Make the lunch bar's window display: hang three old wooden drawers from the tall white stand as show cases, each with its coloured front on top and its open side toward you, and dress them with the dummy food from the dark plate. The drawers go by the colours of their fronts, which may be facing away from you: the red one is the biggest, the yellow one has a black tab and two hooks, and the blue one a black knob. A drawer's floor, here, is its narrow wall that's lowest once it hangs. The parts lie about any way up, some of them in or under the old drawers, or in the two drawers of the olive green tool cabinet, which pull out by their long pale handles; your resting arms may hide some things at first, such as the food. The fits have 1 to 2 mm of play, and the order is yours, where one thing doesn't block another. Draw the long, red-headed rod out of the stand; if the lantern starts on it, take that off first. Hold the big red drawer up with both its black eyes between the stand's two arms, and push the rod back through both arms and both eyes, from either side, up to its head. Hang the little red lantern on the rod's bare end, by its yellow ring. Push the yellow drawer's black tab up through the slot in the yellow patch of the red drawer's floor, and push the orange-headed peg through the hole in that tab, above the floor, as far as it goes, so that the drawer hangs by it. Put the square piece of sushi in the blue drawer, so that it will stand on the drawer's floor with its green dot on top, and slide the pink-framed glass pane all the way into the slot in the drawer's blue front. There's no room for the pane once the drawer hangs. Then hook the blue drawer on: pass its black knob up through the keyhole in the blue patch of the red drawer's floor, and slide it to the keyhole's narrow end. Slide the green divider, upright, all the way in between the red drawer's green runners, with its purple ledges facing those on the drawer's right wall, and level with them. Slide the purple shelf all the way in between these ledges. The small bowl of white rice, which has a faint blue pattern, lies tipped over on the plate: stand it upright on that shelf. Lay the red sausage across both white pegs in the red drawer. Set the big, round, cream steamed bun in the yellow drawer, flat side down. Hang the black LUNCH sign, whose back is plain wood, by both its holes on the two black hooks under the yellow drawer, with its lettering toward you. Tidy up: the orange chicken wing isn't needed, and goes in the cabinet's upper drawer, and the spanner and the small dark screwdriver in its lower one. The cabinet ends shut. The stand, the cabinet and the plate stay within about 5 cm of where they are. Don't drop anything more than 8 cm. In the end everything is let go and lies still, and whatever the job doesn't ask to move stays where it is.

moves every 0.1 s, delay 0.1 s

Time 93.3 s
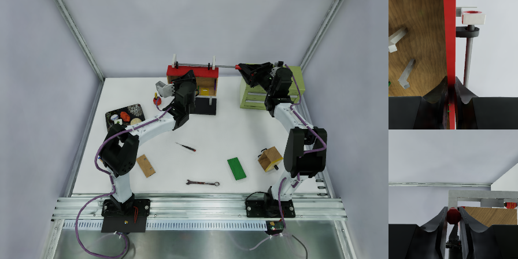C559 R552657421447498585501600503018 L497663418482504598502400505008

R470499505
R468499507
R477500507501503500490
R478499508502503500490
R481499508502503500490
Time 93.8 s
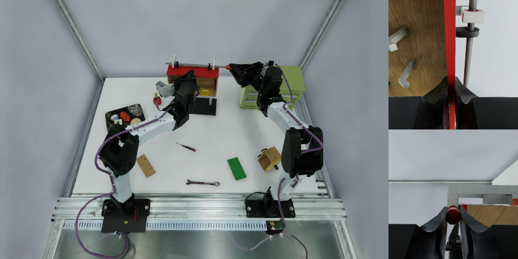C559 R543657421445500584502600501018 L497663418482504598502400505008

R482499508502502500490
R483499508
R486500507502502501490
R488499507502502501490
R491499507502503501490
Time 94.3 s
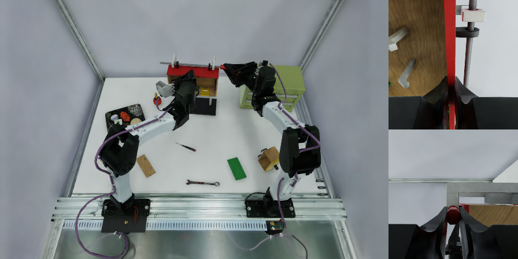C559 R537657421445500584502600501018 L497663418482504598502400505008

R490499507502502500490
R489499507
R489499507
R490499507502502501490
R492499506502502501490
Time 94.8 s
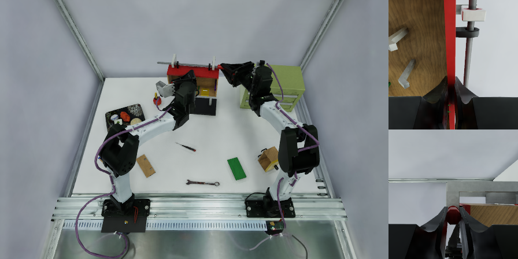C559 R534657421445500584502600501018 L497663418483504598502400505008

R494499506502502501490
R494499506502502500490
R494499506503502500490
R494499506502502501490
R494499506503502501490
R495499506503502500490
R496499506502502500490
R501499505
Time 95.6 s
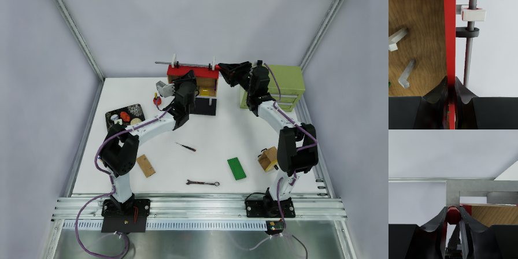C559 R531657422445500583502600502018 L497663418483504598502400505008

R504499504
R504499504
R504499504
R504499504
R504499504
R504499503
R503499503
R504499503
R503499503
R503499502
R503499502
R503499502
R503500502
R503499502
R503499502
R503499502
R503499502
R503499502
R503500502
R501500501501500500490 L500501500
R499501500 L499502500
R499500500500499500515 L499502500500500500522
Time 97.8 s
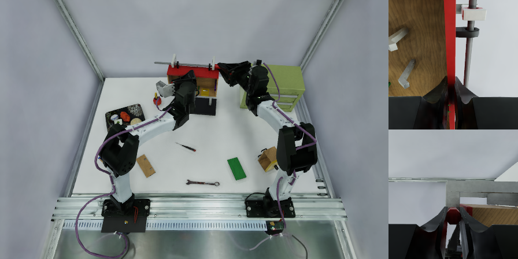C559 R531657422445499584502600502018 L497663418483504598502400505008

R500500500500499500515 L499502500500500500522
R500500500500500500514 L500502500500500500519
R503505500 L499502500
R504507500 L499502500
R504507500 L499502500
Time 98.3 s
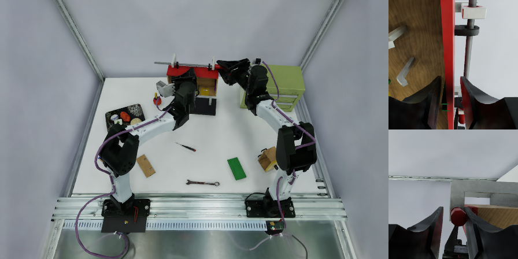C559 R530655422444497583501600505031 L497663418483504599502400504028

R504507500 L499503500
R506507499 L499503498
R508507498 L499503497
R509507495 L499503493
R511507492 L498504490
R512507488 L499504486
R512507484497500499500 L499503482
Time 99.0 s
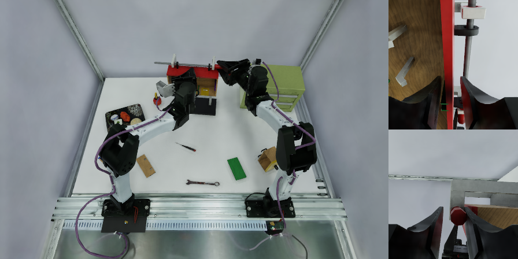C559 R530655422445496583501600506031 L498663418484504599502400504028

R513505481497500499500 L499498476500498500500
R513504479 L497493472
R523508477499499499500 L497491469
R532513476 L497491468
R540519481 L494491476
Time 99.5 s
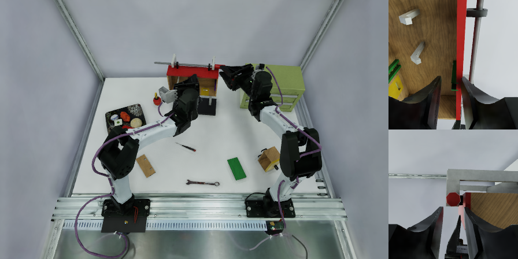C559 R534658416444498583501600503031 L501666411485505599503400506028

R543516487504500500500 L491491484
R540511490506499500500 L489491490501497499500
R538510490507499500500 L489492492
R537513492507499500500 L490493492
R537519493505499500500 L490492493
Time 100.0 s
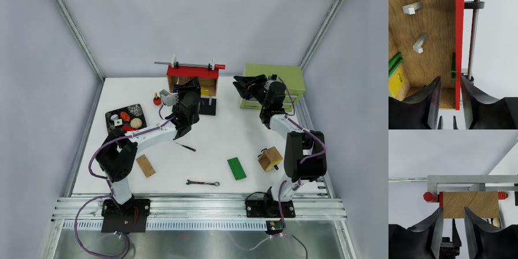C559 R550669413446500584502600501031 L502666408485505599503400506028

R526516495504499500500 L491491494
R526519496 L495494496
R528519495 L498500498
R534523495502499499500 L501506499
R529519496 L502507500
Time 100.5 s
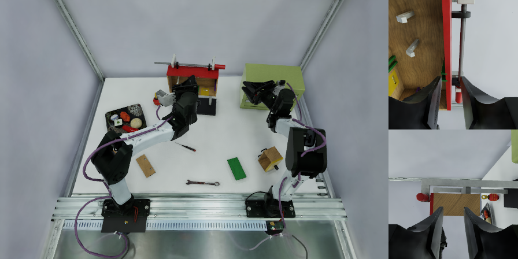C559 R561677413445498584502600503031 L499662406482503598501400504028

R529520496 L502505500
R528520495502500499500 L502503501
R533526495 L502503501
R529524495 L502503501
R531523496501502499500 L502503501
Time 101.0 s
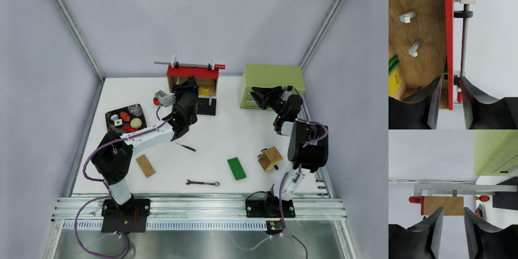C559 R573686413446499584502600502031 L499662406482504598502400504028

R529521495 L502503501
R533523495502502499500 L502503501
R527521496 L502502501
R531522496500505499500 L501502501
R531521496500506498500 L501502501
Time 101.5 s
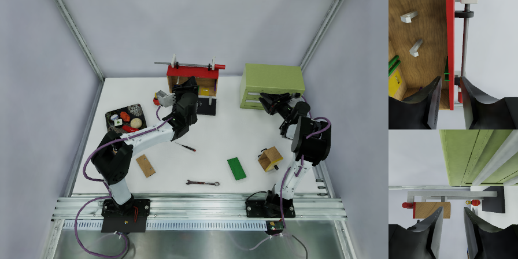C559 R585696413450500586501600501031 L499663406482504598502400504028

R535525497499508498500
R528523497499506499500
R532525497498510500500
R532525497498512499500
R537527497497514499500
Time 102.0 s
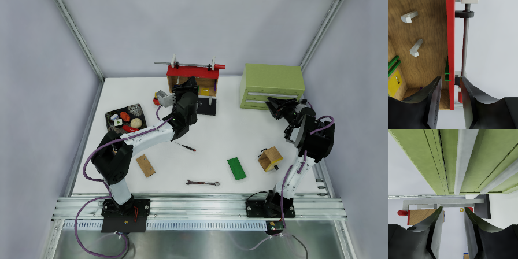C559 R595704413457502590502600498031 L499663406482504598502400504028

R530522498498513499500
R532521498498514499500
R528518497498513499500
R527517497498512499500
R524517497498511499500
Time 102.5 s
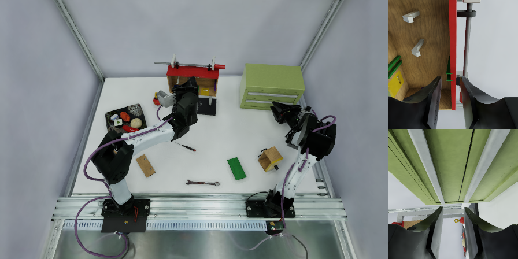C559 R603712413467506594501600494031 L499664406482504598502400505028

R523514497498510499500
R520513497498509499500
R516508497499507499500
R514508497499507500500
R513509496499506500500
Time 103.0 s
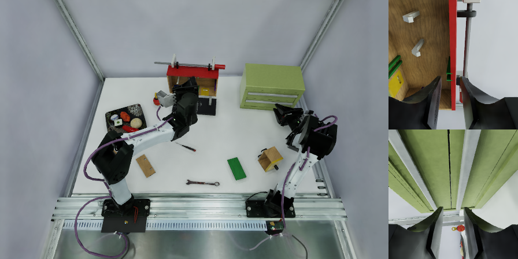C559 R608716413475508596501600492031 L499664406482504598502400505028

R514510496498506500500
R515511495498506500500
R514508496498506500500
R512507496499505500500
R509505496499504500500
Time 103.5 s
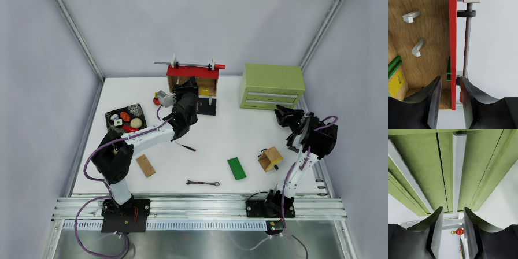C559 R610719413478509597501600491031 L499664406482504598502400505028

R508505496499504500500
R508504496499504500500
R508503496499503500500
R507502497
R505500498
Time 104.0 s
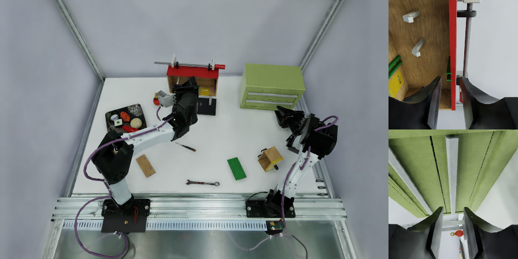C559 R611720412480510597500599489031 L499664406482504598502400505028

hold
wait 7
R498499503
R497500505
R497500511
R497500517
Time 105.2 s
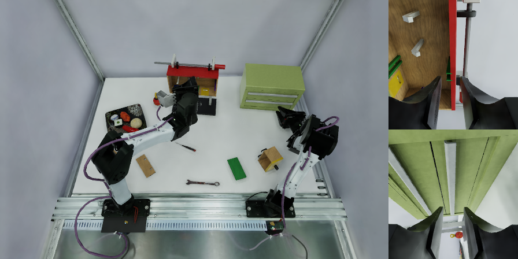C559 R612720411481511598500599489031 L499663406482504598502400505028

R496500522
R495500526
R496502524
R497504521
R498504518
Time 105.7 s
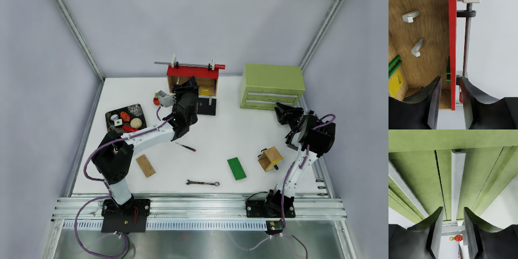C559 R611719417481509598502600491031 L499663406482504598502400505028

R499504516
R499503513
R499503511
R498503509
R498502508
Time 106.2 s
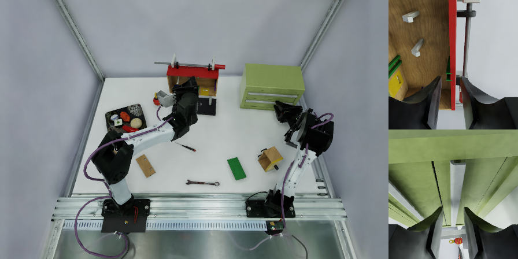C559 R611720420482510598502600490031 L499663406482504598502400505028

R498502508
R498501508
R498501508500499501469
R498501506500499501469
R499502503499499502479
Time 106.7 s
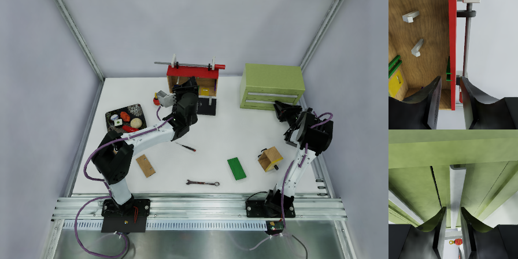C559 R610720422481510598502600490016 L499663406482504598502400505028

R499500502500500501490
R499500502500500501490
R499500502500500501490
R499500498
R500500495
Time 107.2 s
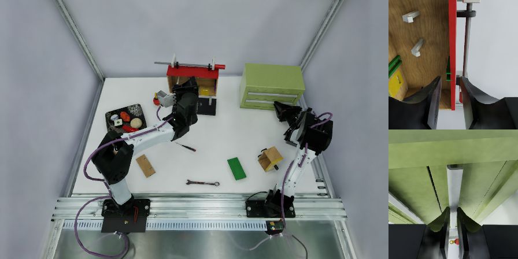C559 R610720422481510598501600490011 L499663406482504598502400505028

R498501486498499500490
R497502477497499500490
R495504463493499501490
R494506450489499502490
R493507445485499502490
R491508448484497502490
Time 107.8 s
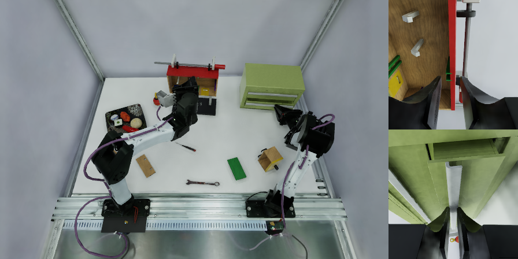C559 R610720415483514598500599486011 L499663406482504598502400505028

R491509455485497502490
R492508460487497502490
R492508464488497502490
R493507467489497503490
R493507469491497502490
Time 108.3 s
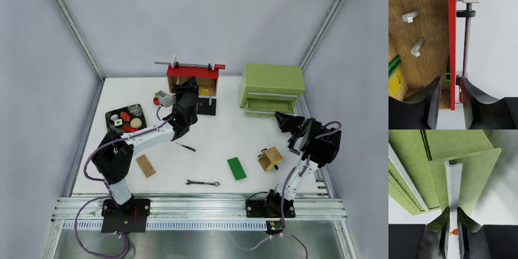C559 R609720404483526595499596473012 L499663406482504598502400505028

R493507472492497502490
R493507473493497502490
R494504474494498502490
R495501473494498501490
R495501476495498501490
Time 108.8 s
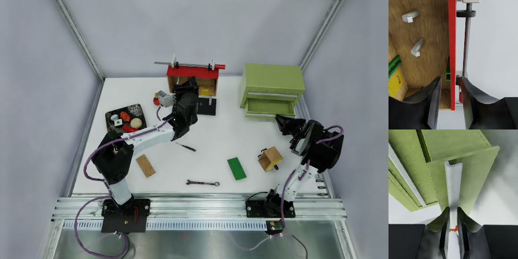C559 R609720400482531593499595468012 L499663406482504598502400505028

R495502480496498501490
R496502484
R496501485
R496501485
R496501485
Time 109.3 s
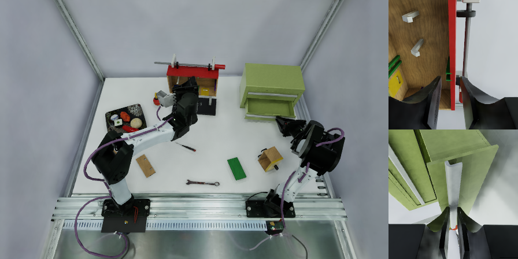C559 R608720398482534592499594465012 L499663406482504598502400505028

R496502487
R497501492
R497501496
R497501498
R498501499
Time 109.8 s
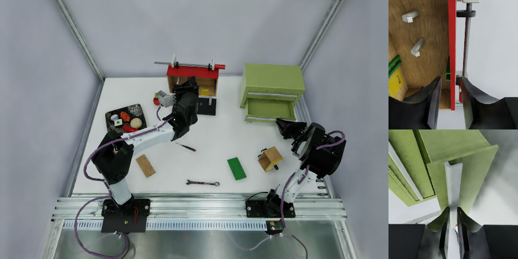C559 R608720395481535592499593464012 L499663406482504598502400505028

R498501500
R498501500
R498501500
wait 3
R499501500500500500517
R499501500500500500517
R500501500500500500516
R504499502
R505497504502502498500
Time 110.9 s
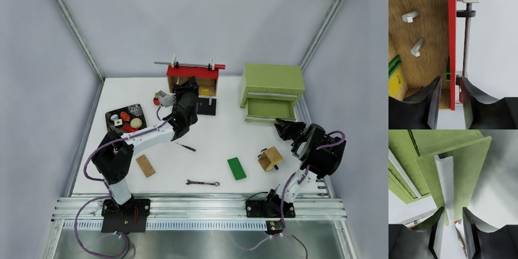C559 R607721393478536591497593463028 L499663406482504598502400505028

R505497504502502498500
R505497504502502498500
R505497499
R504497493501501498500
R500497484499497496500
R495495477498493494500
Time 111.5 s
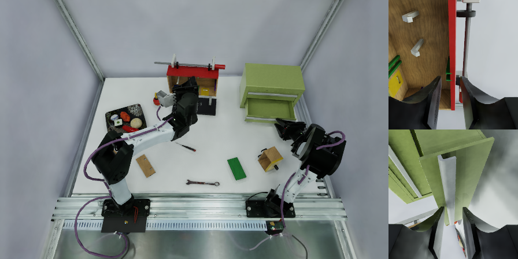C559 R607721393479535591498593464028 L499663406482504598502400505028

R486490476498485490500
R477490476498479487500
R471493477497476486507
R472493478496475486507
R474489480497474485508
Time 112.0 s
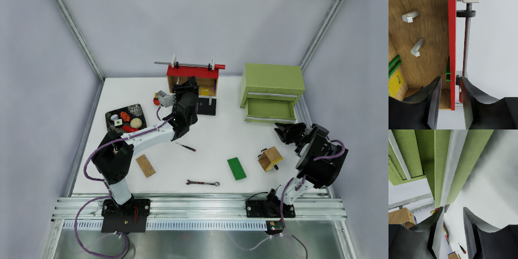C559 R603719385471541587516591463032 L499663406482504598502400505028

R473487480498474484500
R470487479498473484505
R468489477497473485500
R469489477497473485505
R471488477497473486500
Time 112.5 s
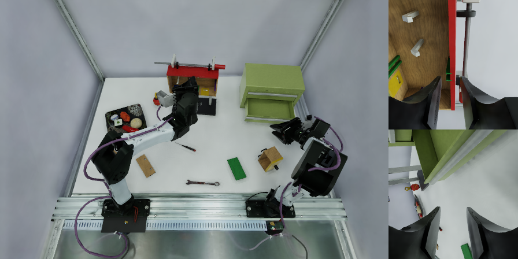C559 R596715380458550576545584469040 L499663406482504598502400505028

R471487476497474486500
R472486476497474485500
R472487475497475485500
R474487476497475484500
R475489475497476484500
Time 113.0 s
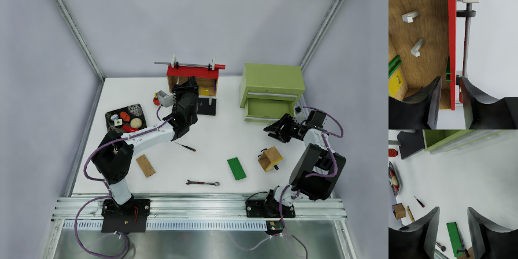C559 R586711374447560560567573486042 L499663406482504598502400505028

R476490475497476483500
R474491474498477484500
R474492473499477484500
R472495472501477485500
R471496472502477485500
